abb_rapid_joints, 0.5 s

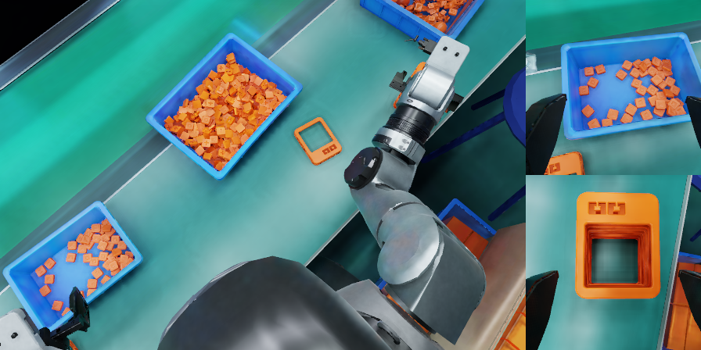R joints -47 -24 -82 16 -26 72 3, 166 -479 79, 12 -54 -83, -97 -24 1, 82. L joints -21 14 21 -38 39 76 -69, 290 219 153, 77 -19 -61, -22 -97 3, 82. Camera 92 -10 776, 21 -20 -96, -68 -74 0
T_ROB_R: MoveAbsJ [-47.0,-24.3,-81.9,16.4,-26.1,72.0,3.0], vmax, fine, tool0;
T_ROB_R: g_MoveTo 81.8;
T_ROB_L: MoveAbsJ [-21.2,14.1,21.4,-37.5,39.0,76.3,-68.6], vmax, fine, tool0;
T_ROB_L: g_MoveTo 81.8;

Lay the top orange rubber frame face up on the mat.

T_ROB_R: MoveAbsJ [-46.6,-23.7,-84.0,19.3,-25.1,68.1,2.0], vmax, fine, tool0;
